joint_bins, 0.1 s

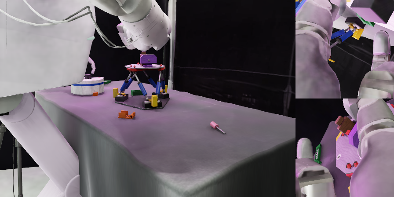R joints -17 -76 86 131 104 -27 -33, 338 -115 289, 83 51 23, 53 -85 -2, 51, tips -56 -67 199, -53 -127 198, -27 -78 95, -8 -80 90, 11 -87 79. L joints -29 -46 116 105 -116 18 29, 318 342 104, 10 -58 -81, 99 13 2, 41, tips -54 69 195, -52 121 195, -30 81 94, -8 84 90, 10 90 79. Camera -225 -891 267, 58 78 -22, 80 -60 0

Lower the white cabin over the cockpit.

128 128 128 128 128 128 128 144 128 128 128 128 128 128 128 128 128 128 128 128 128 128 128 129 128 127 128 128 128 128 119 128 128 128 128 128 128 128 128 128 128 128 128 128 128 128
